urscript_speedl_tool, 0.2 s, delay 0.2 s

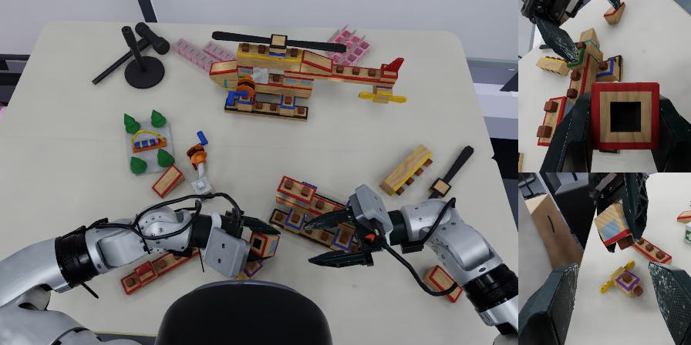R 81 527 126, -96 25 -12, -5 28 96, 52. L 17 546 130, 90 43 -4, -28 50 -82, 31. Camera 700, 0 91 42, 100 0 0

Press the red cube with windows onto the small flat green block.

speedl(in_tool([0.073, 0.042, 0.060, 0.29, 0.56, 0.30]), a=5) # right
rq_move(95) # right
speedl(in_tool([0.016, -0.056, -0.052, 0.27, 0.46, 0.37]), a=5) # left
rq_move(255) # left
